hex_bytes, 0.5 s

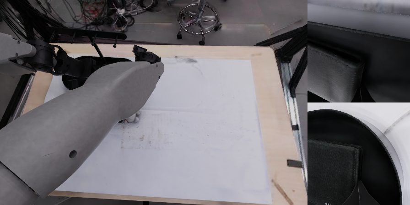R -115 538 279, -40 87 30, 89 44 -9, 0. L -234 538 298, 38 90 21, -93 37 8, 0. Camera 555, -3 94 33, 100 3 0

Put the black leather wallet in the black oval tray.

7F580380D800800800FFF7F7806804800800800FFF
